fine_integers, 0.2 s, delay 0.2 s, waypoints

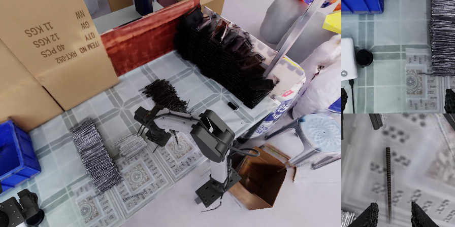R 310 -162 37, -2 0 -100, -92 -39 1, 34. L 279 311 304, 49 -2 -87, -3 -100 1, 94. Camera 9 -16 861, 42 -30 -86, -57 -82 0
30957,-16154,3678,26152,-17224,-184,3435,27878,31134,30443,30261,-444,7908,9400

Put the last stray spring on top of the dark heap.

31265,-16074,1823,26232,-17489,117,3537,27868,31126,30453,30257,-442,7909,9400
